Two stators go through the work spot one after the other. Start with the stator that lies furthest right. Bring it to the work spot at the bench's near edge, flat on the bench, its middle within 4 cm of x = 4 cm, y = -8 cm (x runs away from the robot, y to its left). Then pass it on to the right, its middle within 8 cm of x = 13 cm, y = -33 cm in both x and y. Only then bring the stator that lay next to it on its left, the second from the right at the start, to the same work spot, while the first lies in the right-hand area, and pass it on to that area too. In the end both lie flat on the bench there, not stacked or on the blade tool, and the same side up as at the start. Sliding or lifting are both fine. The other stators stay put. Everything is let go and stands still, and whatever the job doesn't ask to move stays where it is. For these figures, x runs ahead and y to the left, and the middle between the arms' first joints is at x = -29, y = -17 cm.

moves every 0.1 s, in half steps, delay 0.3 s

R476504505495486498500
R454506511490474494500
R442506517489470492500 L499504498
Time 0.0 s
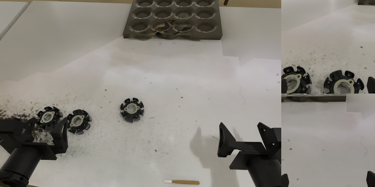C560 R555598281503536593600501496089e544585123 L430597288503536593600503496089e429585129

R438502524491474491500
R448504521492480493500
R443506521491478495500
R441508520491476495500
R448508521493478495500
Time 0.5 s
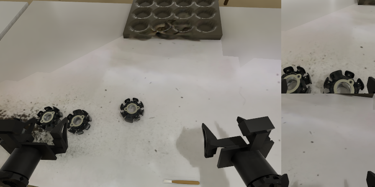C560 R540599284485545588598497518089e553587129 L430597288503536593600503496089e429585129

R448506521495480494500
R443508521492478493500
R445508520493478495500
R450506525493480495500
R445510525492478493500
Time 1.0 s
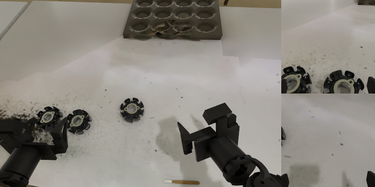C560 R522602288468553579592497540089e560590141 L430597288503536593600503496089e429585129

R451510524492480493500
R448508525493480495500
R445512525493478495500
R450512525493480495500
R457510526495482494500
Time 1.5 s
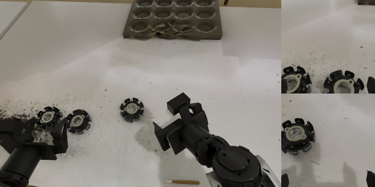C560 R506606293457560567583497556089e565592155 L430597288503536593600503496089e429585129

R465512524495484494500
R472512520496484495500
R479510517496488497500
R486508513498492496500
R490510512496492497500
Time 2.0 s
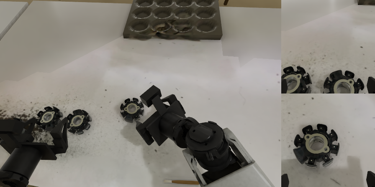C560 R495609296449565556573498568089e567592168 L430597288503536593600503496089e429585129

R491510509496490497500
R496510511496490497500
R498508510496490497500
R498508510496492497500
R495508509496492497500
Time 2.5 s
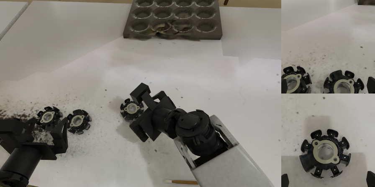C560 R491611298446568549567499575089e569592176 L430597288503536593600503496089e429585129

R499506507498494496500
R503502505
R506500504
R504502500
R504502500
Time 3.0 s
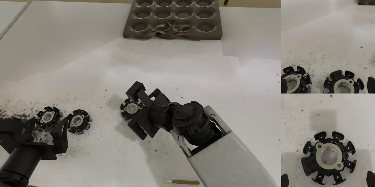C560 R489612299444570544562500579089e571591181 L430597288503536593600503496089e429585129

R504502500
R504502500
hold
hold
hold
R492518506
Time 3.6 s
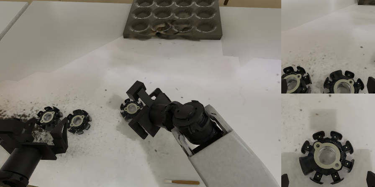C560 R490613299445570544562500578089e571591181 L430597288503536593600503496089e429585129

R486538512
R488532508
R480520510
R479514517
R479514521
R480514514
R487508509
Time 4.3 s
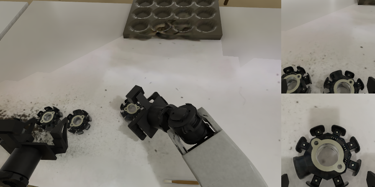C560 R487621302445571543562500578089e569591182 L430597288503536593600503496089e429585129

R488504508
R487502511
R486502512
R484500512
R484500512
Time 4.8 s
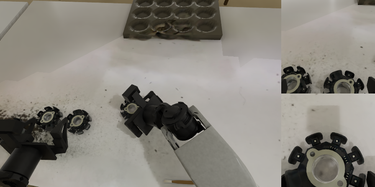C560 R485623303445571543562501578089e566592184 L430597288503536593600503496089e429585129

R488500508
R494498505
R496498502
hold
R498498501
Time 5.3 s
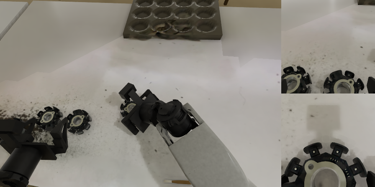C560 R482624305445571543562500578089e564592186 L430597288503536593600503496089e429585129

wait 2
R498498501500500500460
R498498501500500500460
R500498500500500500460
R501500502500500500460
R501500502500500500460
hold
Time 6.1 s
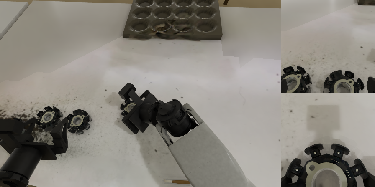C560 R482624305445571543562500578081e564592186 L430597288503536593600503496089e429585129

hold
R497486495
R497470488500496500490
R490462465500494500490
R483454446502492504490
R484464454502494504490
R483478448501494502490
R483486437501494502490
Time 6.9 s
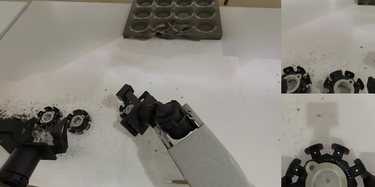C560 R480619298445572542560499580081e566592183 L430597288503536593600503496089e429585129

R481480434502492504490
R479488430501492502490
R481494429501494502490
R483494433501494502490
R479500430501492502490
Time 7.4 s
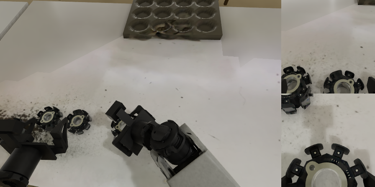C560 R476618283442572538555500584082e569592174 L430597288503536593600503496089e429585129

R482504435501494502490
R483506437502494504490e499498447
R487500460e495500462
R490504469
R489504477502496504490
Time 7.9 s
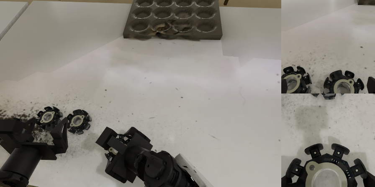C560 R472620267441573535551500586082e571591165 L430597288503536593600503496089e429585129

R486506476502494504490
R491506478
R493504481
R493502486
R493502490501496502490
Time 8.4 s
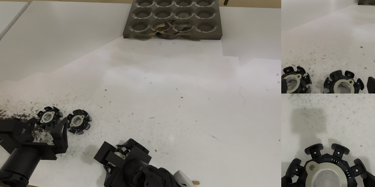C560 R472623263440572535550500587082e571591160 L430597288503536593600503496089e429585129

R495506494
R496510495e490502489
R497514495501498502490e488502486
R496508493
R498506492
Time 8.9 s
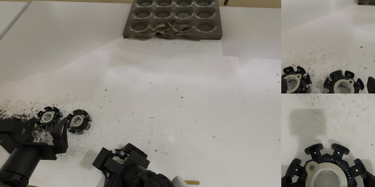C560 R470624262439572534548499588082e571591158 L430597288503536593600503496089e429585129

R502506495
R500506496
R501506493
R502504495
R500504496
hold
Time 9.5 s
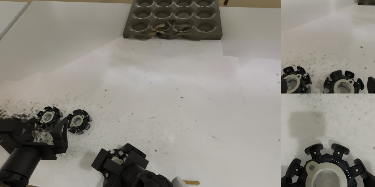C560 R470624262438570535548499588082e570591157 L430597288503536593600503495089e429585129

hold
R510488502
R519474506499502498490
R540468514500506500490
R560462526503510501490
R557464530505510502490
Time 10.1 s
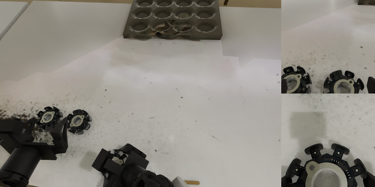C560 R470624260438571533548501588082e571591157 L430597288503536593600503495089e429585129

R553468525505506502490
R553468525504506503490
R561468530504506503490e518492491
R543474524505504502490e507496492 Le487500500
R540480523505506502490 L504504498496502500500e481500503
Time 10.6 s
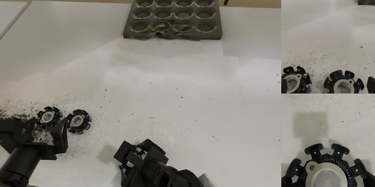C560 R487620265442573536555502584082e577589154 L430597288503536593600503495089e428585129

R545476523504506505490 L504510498489504501500
R556476524503506505490 L507512496487506502500
R546480526505506502490 L506506499492504502500
R544482527506504499490 L507506501494504501500
R549482527505504502490 L508514498491504500500
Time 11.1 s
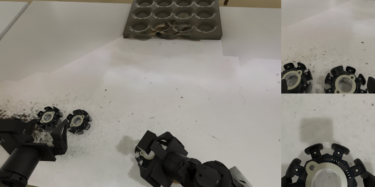C560 R499619269443573539559503581082e580587153 L429600287504542591600504494089e426585129

R561484528504506503490 L512518497487506500500
R546486526505506502490 L508512498491504500500
R546490526504506500490 L507510501493504499500
R549488527504506503490 L509516500491504500500
R559490529504506503490 L511520499487506500500
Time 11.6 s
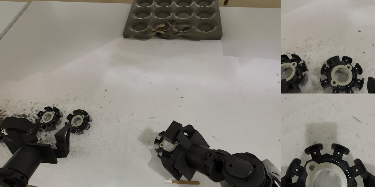C560 R515619276448573544565500576082e585585152 L431602286507549587599504490089e423586131

R546488526505504502490 L506514499491504500500
R546492526505504502490 L505512502492504502500
R549494527505506502490 L509518500489504501500
R557498530504508500490 L510520502489506501500
R543494524504506500490 L506512504493504499500
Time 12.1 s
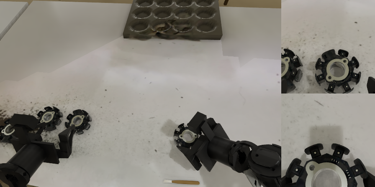C560 R527620280449573546568502573082e589583152 L433606286510556582599503486089e421587134

R532494520505504502490 L505512502491504500500
R526496521506504504490 L505514502491504500500
R528500520504504503490 L504512505492504502500
R522498518 L504510505494502501500
R517494516504502500490 L505508502496502500500
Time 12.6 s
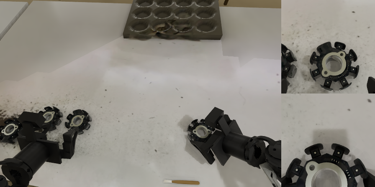C560 R538623284452573549572501569082e590582152 L434610286512562577598502482089e419587136

R515494517 L505508502496502500500e480500510
R512496514504504500490 L504508500493504499500e474500515
R509500513 L502508504492504502500
R511504513 L498506505492502502500
R507506510 L501506506491504500500
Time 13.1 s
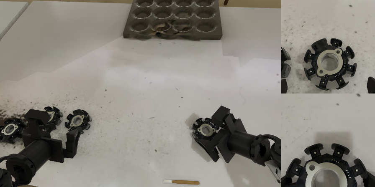C560 R541624285452572550573501569082e590582152 L436612286515566574598500480089e417588139

R508508507500504500490 L502506504494504501500e477502518
R507506505 L497502504
R504504505 L499502503
R504502505
R503502505
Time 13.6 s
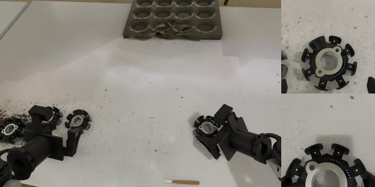C560 R542624287451570552573501568082e590583152 L435613287516570570597500477089e413588142

R503502505
R504502505
R506504504
R505504502
R503504501499500498514 L504512505
R501502502501500497509 L506526508
R514476488501500497509 L509534518
R523448473 L509534522
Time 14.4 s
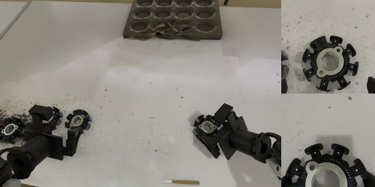C560 R542624287451570552574501568082e590582152 L435614288516570569597501477089e412589144

R530432465 L510526529
R532436469 L507516528
R524446472 L505512524e492504524
R508466480 L503506516e486502518
R504470485 L505502511
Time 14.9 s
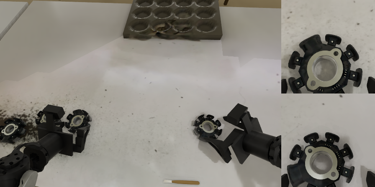C560 R550616283454571553575499566089e594580148 L438622292516571568597499477089e413590147

R506468490 L498500510
R503468488 L501500511
R507470492 L500500509
R503474492 L501500506
R498476492 L503500505e484498508
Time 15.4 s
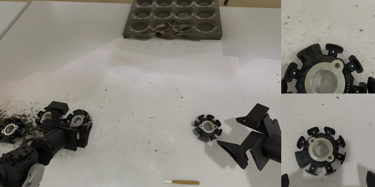C560 R553609280454571553575499566089e598576145 L438623295515571569598501478089e412590150

R499478494 L503500505e479498508
R499478494e519486497 L498498505
R501478493e521484498 L496498506
R500482496 L500498504
R496488497
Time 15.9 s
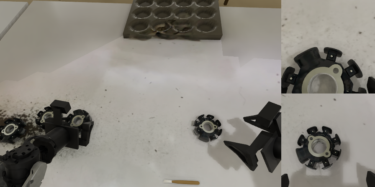C560 R555605279453571552575500567089e600575144 L439623296515571569597501478089e410590152

R493490499
R493492499
R492492497
R492490497
R495492498
R497496499
hold
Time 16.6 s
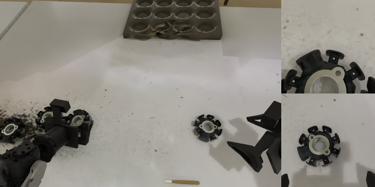C560 R555603278453571552574499567089e603573144 L439623296515571569597501478089e410590152

hold
L500500500500500500460
L500500500500500500460
L500500500499500498460
L500500500499500498460
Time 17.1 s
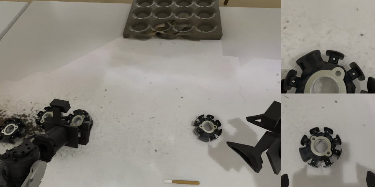C560 R555603278453571552574499567089e603573144 L439623296515571569598501478081e410590152

L502500499499500498460
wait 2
L505486496500504500490
L509474491500508500490
L523464473500514500490
L533454459504516503490
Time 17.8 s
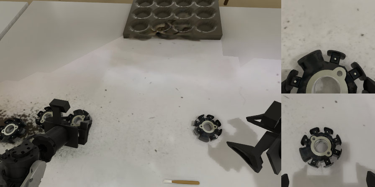C560 R555603278453571552574499567089e603573144 L439623296516571569597500478081e409590152

L531462467503514501490
L533476462503512501490e457482481
L534482456504512503490e454478478
L532476456506514504490
L539482452504514500490
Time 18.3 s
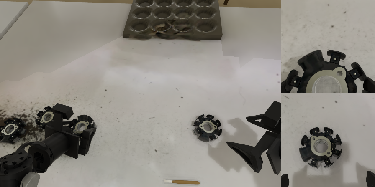C560 R555603278453571552574499567089e603573144 L448618286525572564594498465081e402587147

L543490448504514500490
L542490453504514500490
L543496452504514500490e463478483
L538502455504514500490e461478488
L532502460505512502490
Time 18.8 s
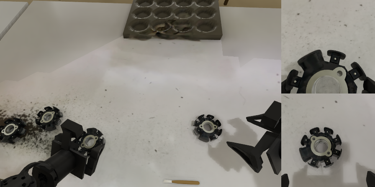C560 R555603278453571552574499567089e603573144 L458617274533572561589498454081e395583142

L517498476503506501490
L516500483504506500490
L520502486504508500490e472488507
L516506488504508500490e468488511
L508508489503508501490
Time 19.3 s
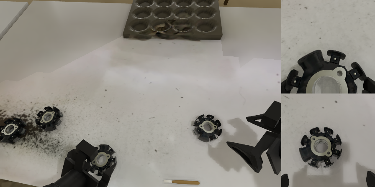C560 R555603278453571552574499567089e603573144 L465620264538572558584498446081e388579140

L504500498505506502490
L505496502507504501490
L504498505506502499490
L504504503504504498490
L503508501e481494516
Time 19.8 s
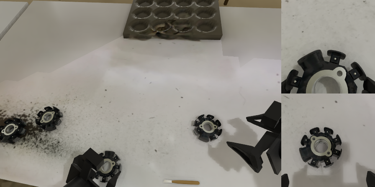C560 R555603278453571552574499567089e603573144 L467623261541572556581499441081e384577141

L502510499503504501490
L500506500
L498506501
L496506502
L496506500
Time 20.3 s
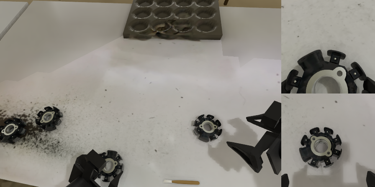C560 R555603278453571552574499567089e603573144 L469623261544570556579500439081e382576143

L496506500
L496506500
L497504499
L497504499
L499504498
L507488501498504501490
L515470504498506501490
L540462509500510500490
L565456515503514496490
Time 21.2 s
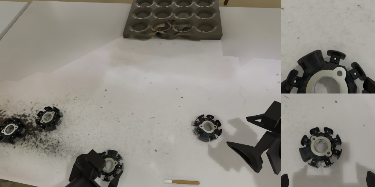C560 R555603278453571552574499567089e603573144 L469623262544570557579500439081e381577144

L568454520505514496490
L567454532507510496490e519526562
L569460535507508496490e524528566
L576464536505510497490
L556466528505506496490
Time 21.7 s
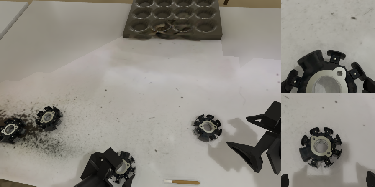C560 R555603278453571552574499567089e603573144 L480620261547573549572499431081e384580152

L558470527506506495490
L566476526505508497490
L579482526504512498490e534520570
L562470527505508493490e522514558
L556472533508506494490
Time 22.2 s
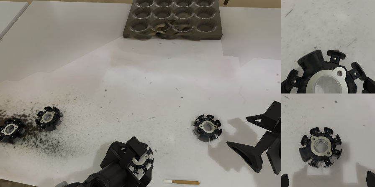C560 R555603278453571552574499567089e603573144 L496620265550574545567500425081e391586165

L560484535507506496490
L574490528505510497490
L563478520504508494490
L551478522506508495490
L539492521505506496490e508500547
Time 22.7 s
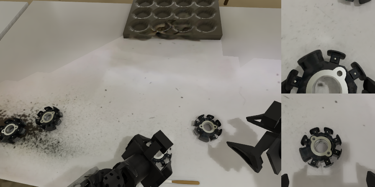C560 R555603278453571552574499567089e603573144 L511621269554573541561499421081e397589177

L536496523505506497490e505498551
L532488520505506496490
L526490516503506496490
L521492512
L517494507
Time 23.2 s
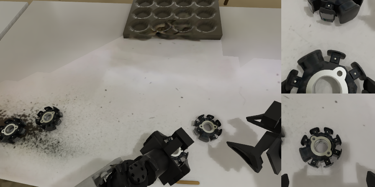C560 R555603278453571552574499567089e603573144 L518623271557573538557499418081e401590184

L514498502503504496490e494494523
L514500502503504496490e487492529
L511504504501506497490
L501504506
L500502504
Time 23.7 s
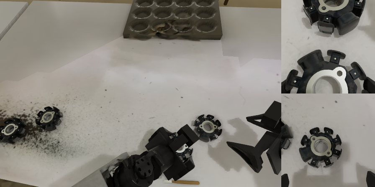C560 R555603278453571552574499567089e603573144 L523623273559571538554500416081e402590189

hold
hold
hold
L500498500500500500514
L500498500500500500510
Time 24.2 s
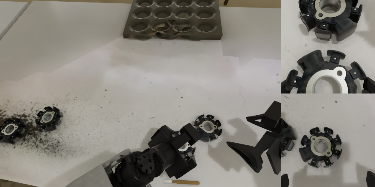C560 R555603278453571552574499567089e603573144 L523623274560570538553500415081e401589192

L487478491500500500509
L473454482
L463418474e453482499
L460394477e452480506
L476426487
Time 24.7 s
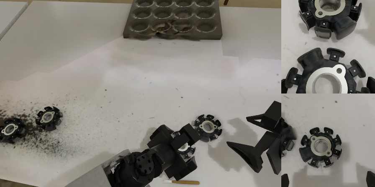C560 R555603278453571552574499567089e603573144 L521620272561570537553500415088e399588192

L492466502
L500496504
L504498498
L504496500
L503494501
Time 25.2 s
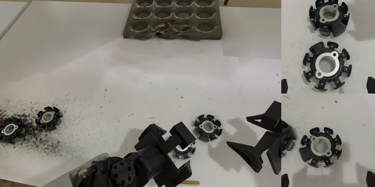C560 R555603278453571552574499567089e603573144 L515607270561570537553499415088e392586191

L503496501
hold
hold
hold
hold
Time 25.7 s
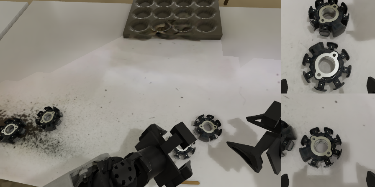C560 R555603278453571552574499567089e603573144 L516607269561570537553499415088e392586192

hold
hold
hold
hold
hold
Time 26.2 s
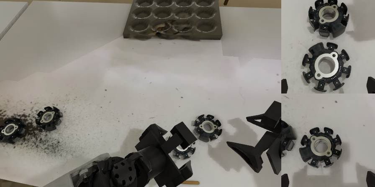C560 R555603278453571552574499567089e603573144 L516607269561570537553499415088e392586192

hold
hold
hold
hold
hold
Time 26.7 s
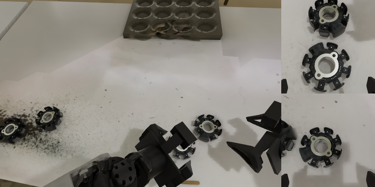C560 R555603278453571552574499567089e603573144 L516607269561570537553499415088e392586192

done
